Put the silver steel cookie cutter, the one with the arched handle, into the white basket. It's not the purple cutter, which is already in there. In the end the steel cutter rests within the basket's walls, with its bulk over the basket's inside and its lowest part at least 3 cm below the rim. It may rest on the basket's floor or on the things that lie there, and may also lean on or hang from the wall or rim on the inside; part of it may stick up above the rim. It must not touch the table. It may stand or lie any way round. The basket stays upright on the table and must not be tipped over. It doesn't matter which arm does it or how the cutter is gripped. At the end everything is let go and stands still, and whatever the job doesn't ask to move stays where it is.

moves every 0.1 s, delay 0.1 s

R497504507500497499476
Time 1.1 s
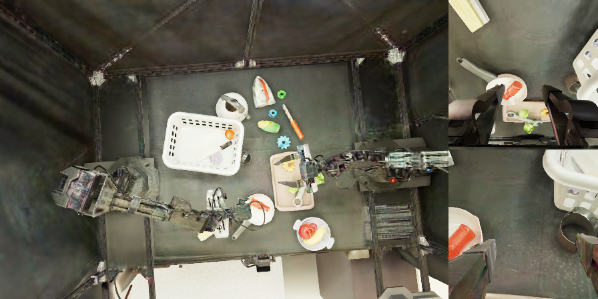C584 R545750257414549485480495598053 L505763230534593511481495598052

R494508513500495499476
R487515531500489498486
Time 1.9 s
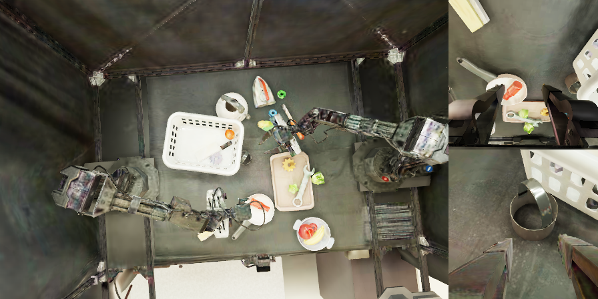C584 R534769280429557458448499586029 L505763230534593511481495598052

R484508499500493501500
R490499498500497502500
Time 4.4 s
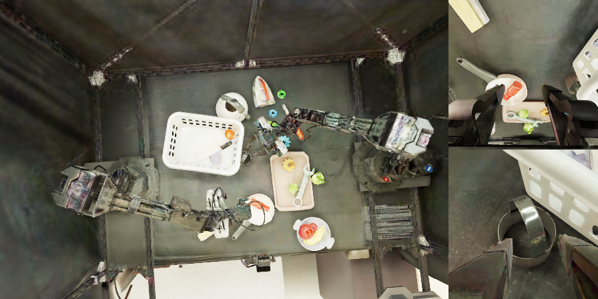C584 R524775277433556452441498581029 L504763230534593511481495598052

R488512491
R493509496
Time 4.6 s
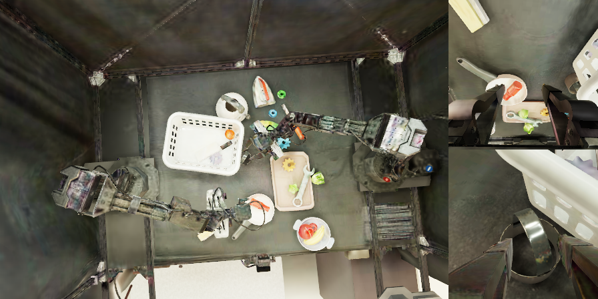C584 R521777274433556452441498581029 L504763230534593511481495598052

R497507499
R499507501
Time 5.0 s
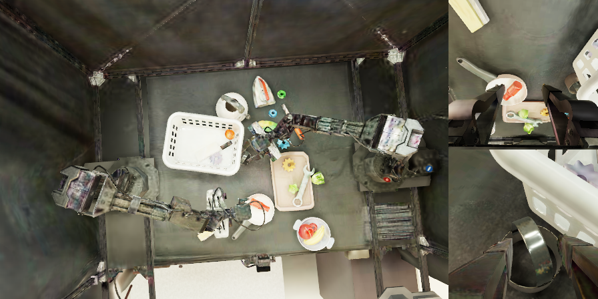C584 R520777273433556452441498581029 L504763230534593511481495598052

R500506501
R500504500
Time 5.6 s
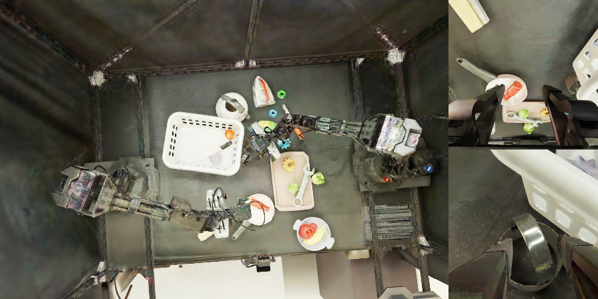C584 R520778274433557452441499581029 L504763230534593511481495598052

hold
R500500500500500500471
R501500500500500500471
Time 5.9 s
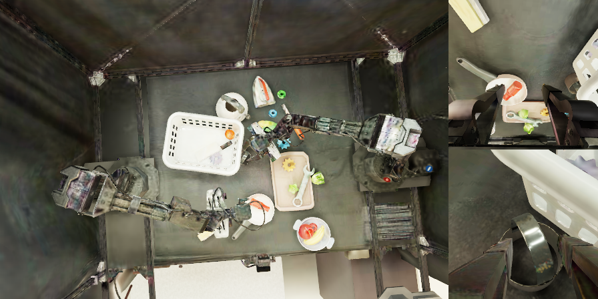C584 R520778273433557452441499581016 L504763230534593511481495598052

R500500500500500500484
R500500500500500500490
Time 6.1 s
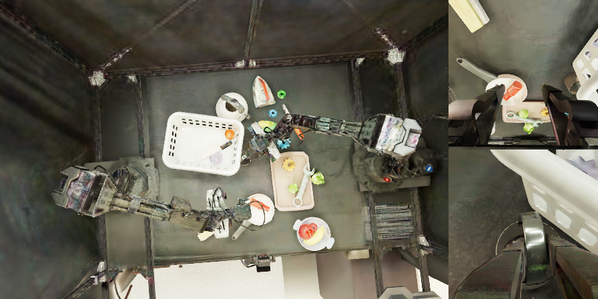C584 R520778274433557452441499581011 L504763230534593511481495598052

R500499501500500500490
R501501500500500500490
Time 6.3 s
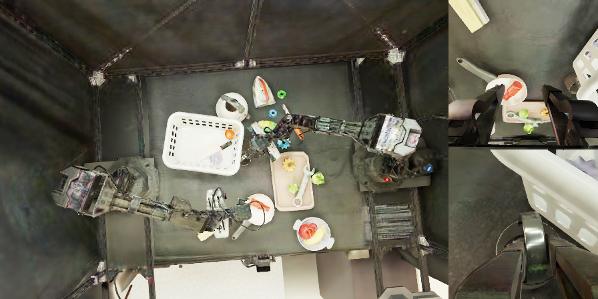C584 R520778273433557452442499581011 L504763230534593511481495598052

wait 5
R505498500
R508495500
R517487502
R524479502
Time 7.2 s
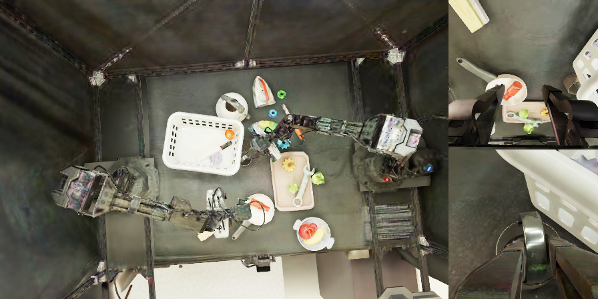C584 R522778273433557452441499581011 L504763230534593511481495598052

R523461504501501500490
R520450506501502499490
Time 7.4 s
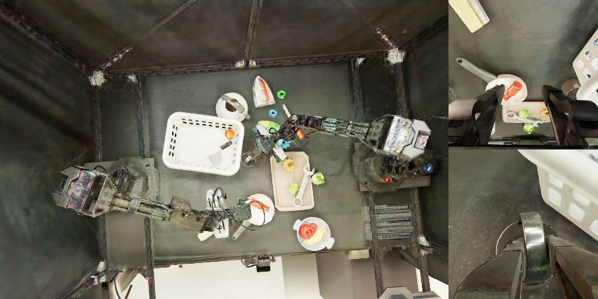C584 R526773273434557452441500581011 L504763230534593511481495598052

R512437506502507498490
R507432505502512495490
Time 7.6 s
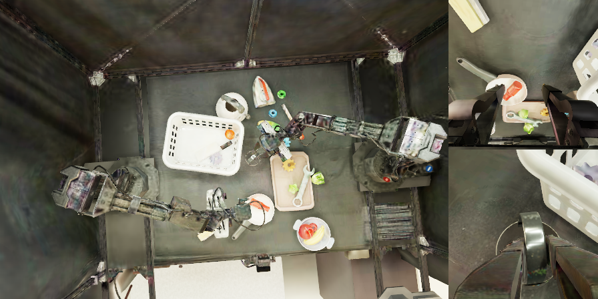C584 R528765273434558453443501582011 L504763230534593511481495598052

R488434510504514495490
R469437513506513496490
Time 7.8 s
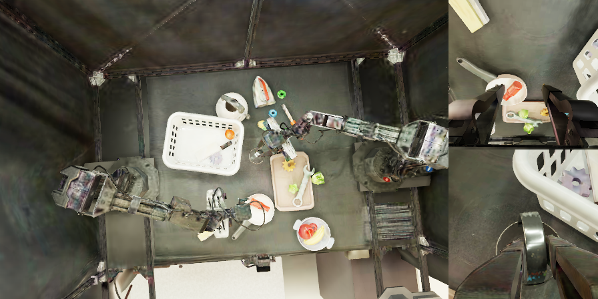C584 R529752275432562460453505588011 L504763230534593511481495598052

R450458517506513496490
R438475521506513496490
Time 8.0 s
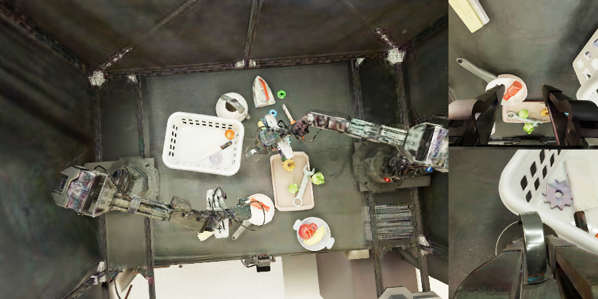C584 R524745276432565465458505591011 L504763230534593511481495598052

R431492524506514495490
R429496525505514495490
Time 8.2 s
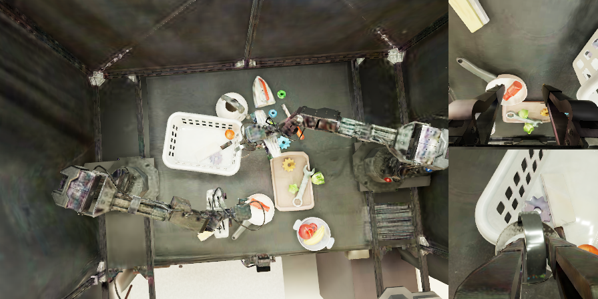C584 R513743280432568473467505594011 L504763230534593511481495598052

R429498524506514495490
R430501524505514495490
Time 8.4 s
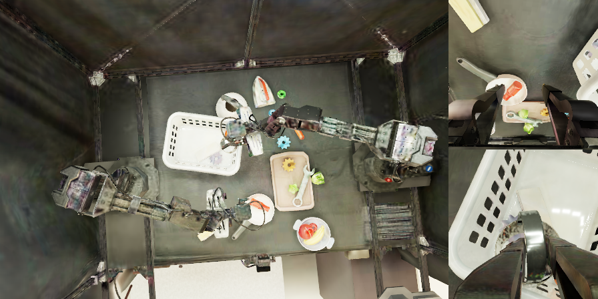C584 R498744285434573482478505598011 L504763230534593511481495598052

R434513520506514496490
R440524517506514496490
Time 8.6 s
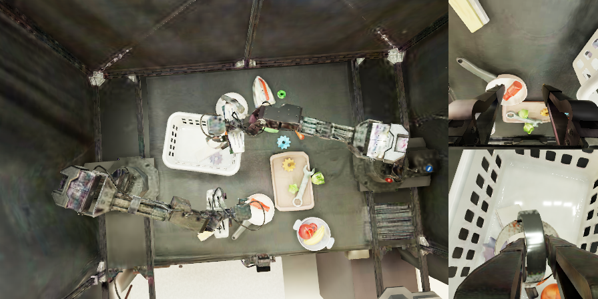C584 R487747289436576489488504599011 L504763230534593511481495598052

R452538511505512496490
R461545507505510498490
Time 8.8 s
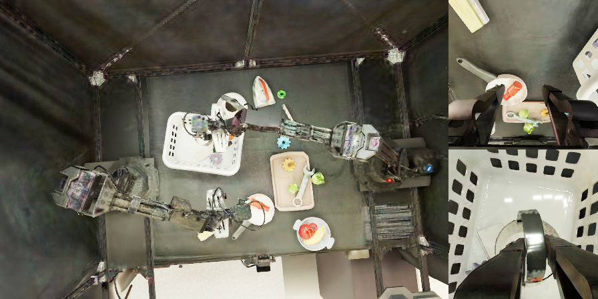C584 R478756291439579495496502600011 L504763230534593511481495598052

R471541503504506500490
R477533502503503502490
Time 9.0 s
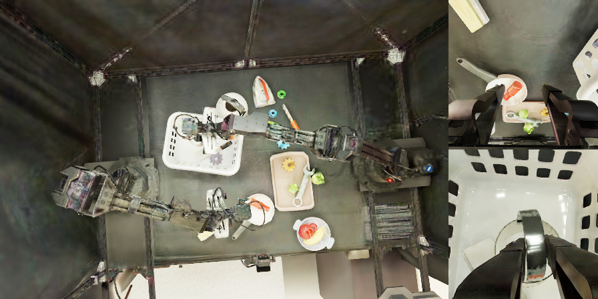C584 R474765291441581499499501600011 L504763230534593511481495598052

R484519502502501504490
R488512503502501505490
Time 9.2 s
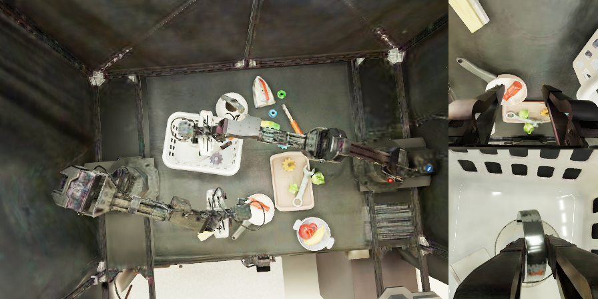C584 R471773291442582500500501600011 L504763230534593511481495598052

R491501503502501505490
R494499501501500503490
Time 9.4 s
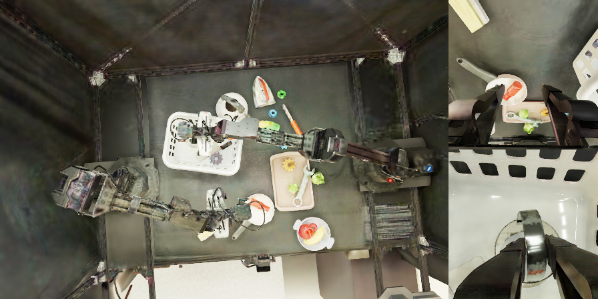C584 R469776292441580501501500600011 L504763230534593511481495598052

R497496501
R498497501
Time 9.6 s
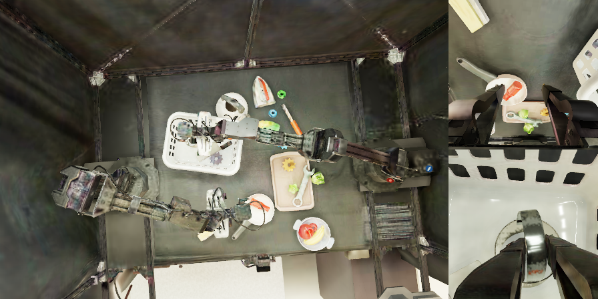C584 R469776292440580501501500600011 L504763230534593511481495598052

R497496501
R498496501
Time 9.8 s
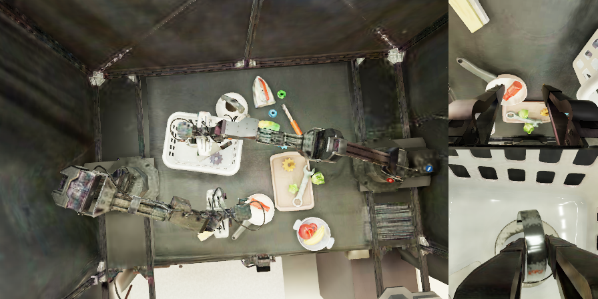C584 R469776292440580500501500600011 L504763230534593511481495598052

R498496501
R498496501
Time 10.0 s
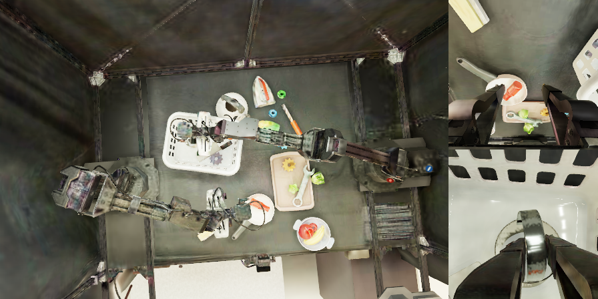C584 R469776292440580500501500600011 L504763230534593511481495598052

R499497501
R499496501
R499497500
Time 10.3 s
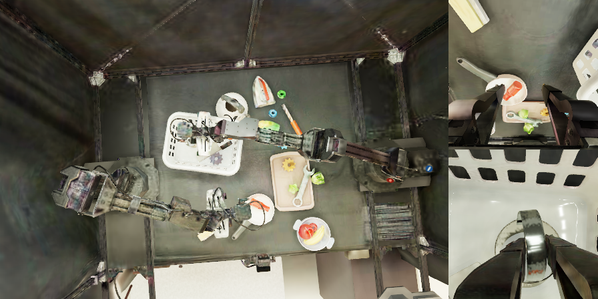C584 R469776292440580501501500600011 L504763230534593511481495598052

R499497500
R499497499
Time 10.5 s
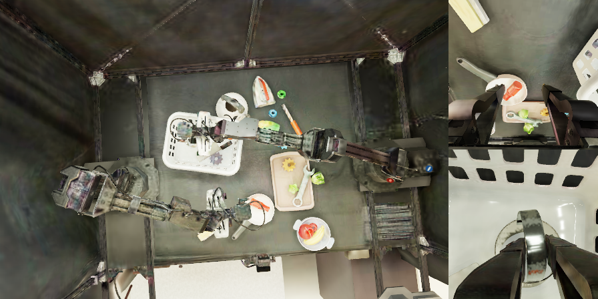C584 R469776292440580501501499600011 L504763230534593511481495598052

R499497499
R500497501
R499497500
R499496500
R500497501
R499497499
R499497500500500501524
R500498500500500501524
R500498499500500500519
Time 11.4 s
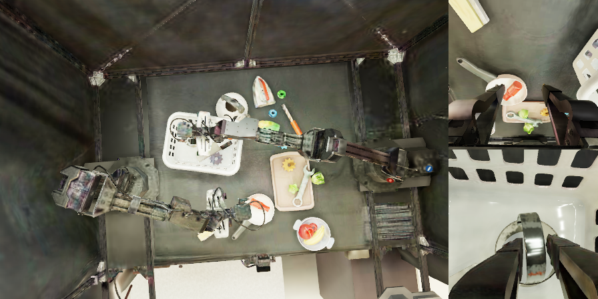C584 R469776292439580501501499600023 L504763230534593511481495598052

R501497500
R500496501
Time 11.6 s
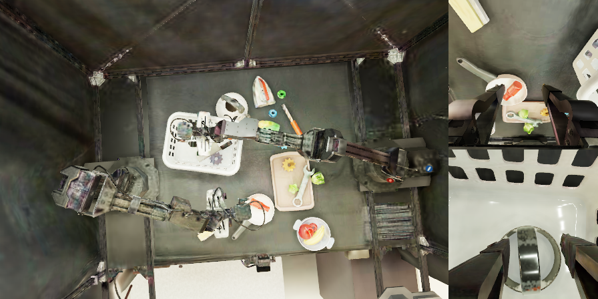C584 R469777292440580501501499600033 L504763230534593511481495598052

R499496500
R499496500
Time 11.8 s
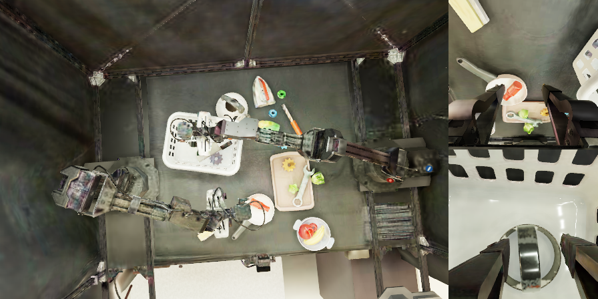C584 R469777292440580501501499600033 L504763230534593511481495598052

R502492500500500501519
R505488501500500501519
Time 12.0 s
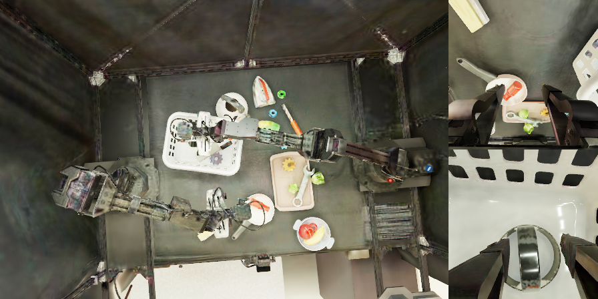C584 R469776292440580501501499600041 L504763230534593511481495598052

R512475500500500501511
R518466500
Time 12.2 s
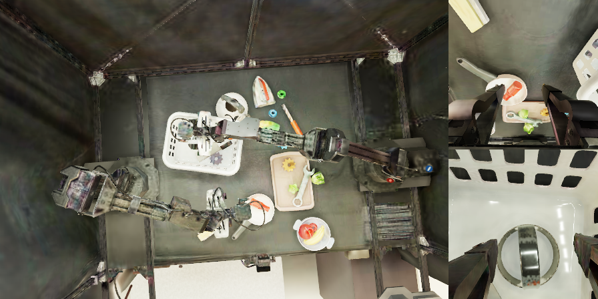C584 R470774292439579501501499600051 L504763230534593511481495598052

R524456501
R528451502
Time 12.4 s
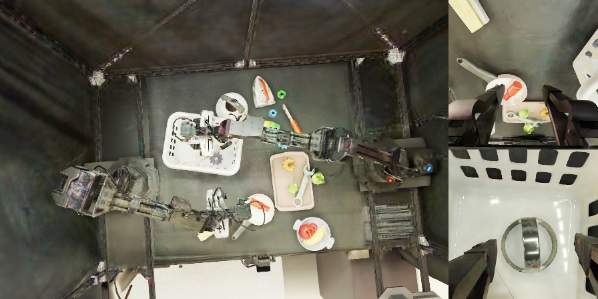C584 R473767291439579501500499600051 L504763230534593511481495598052

R526457504
R523469504
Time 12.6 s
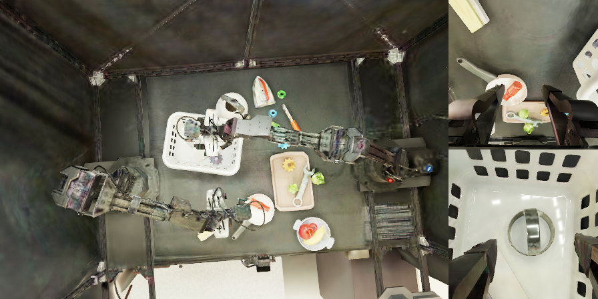C584 R477758290438578501500499600051 L504763230534593511481495598052

R516483506
R512493507
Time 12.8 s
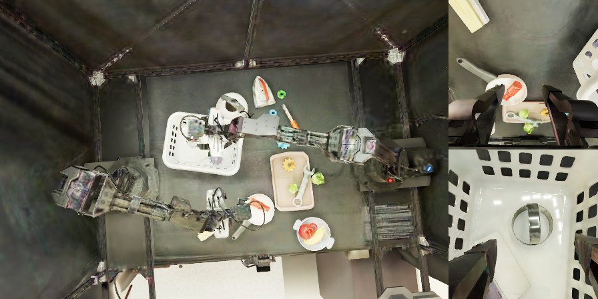C584 R480751289438578501500499600051 L504763230534593511481495598052

R507500507
R505503508
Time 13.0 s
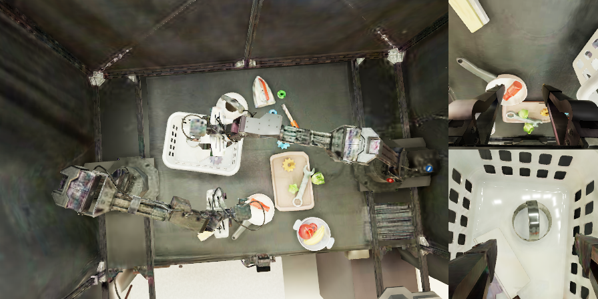C584 R481749289438578501499499600051 L504763230534593511481495598052

R504505508
R504506507
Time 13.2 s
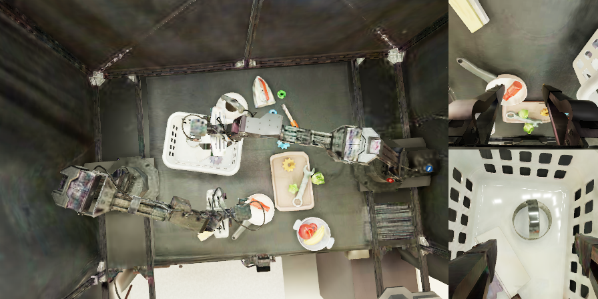C584 R481749289438578500499499600051 L504763230534593511481495598052

R504506508
R504505507
R503503508
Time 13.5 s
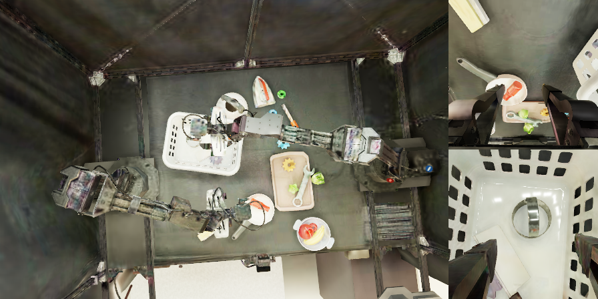C584 R482750290439579501500499600051 L504763230534593511481495598052

R501501504
hold
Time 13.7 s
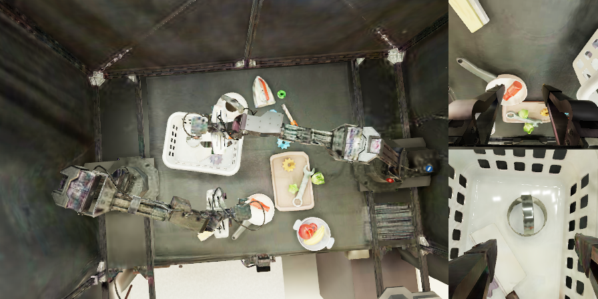C584 R482750291439579501501499600051 L504763230534593511481495598052

hold
R500502499
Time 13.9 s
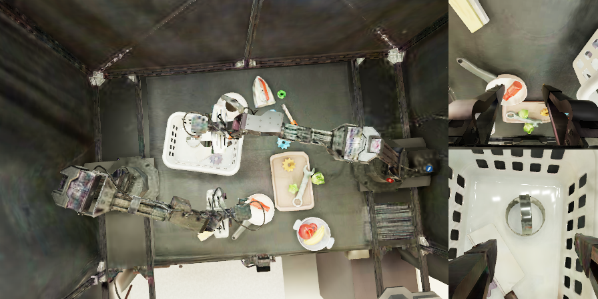C584 R482750292439579501501499600051 L504763230534593511481495598052

hold
R500502499
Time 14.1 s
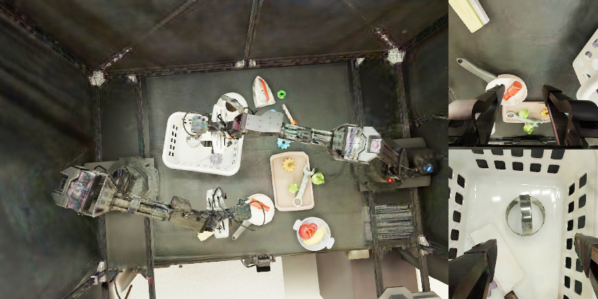C584 R482750291439579501501499600051 L504763230534593511481495598052

hold
hold
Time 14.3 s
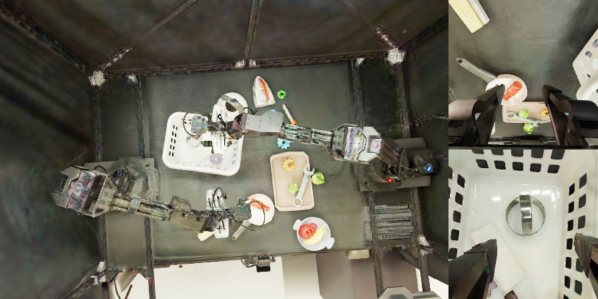C584 R482750291439579501501499600051 L504763230534593511481495598052

hold
hold
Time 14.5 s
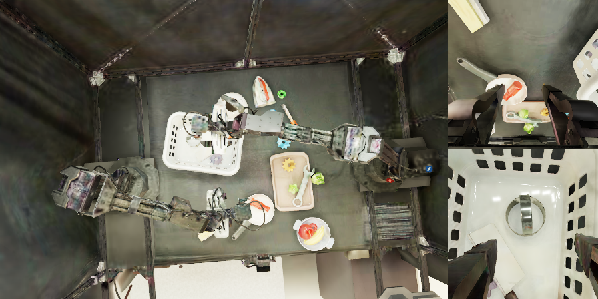C584 R482750291439579501501499600051 L504763230534593511481495598052

hold
hold
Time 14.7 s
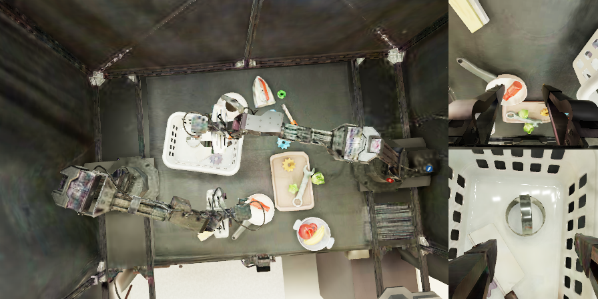C584 R482750291439579501501499600051 L504763230534593511481495598052

R500502499
hold
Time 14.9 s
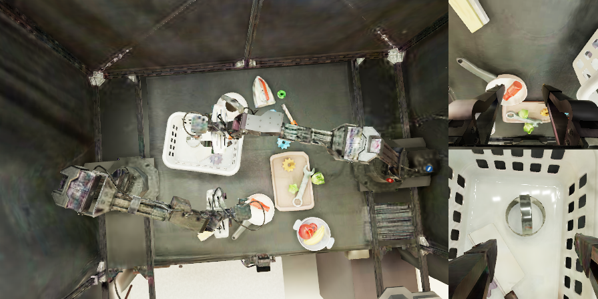C584 R482750291439579501501499600051 L504763230534593511481495598052

done
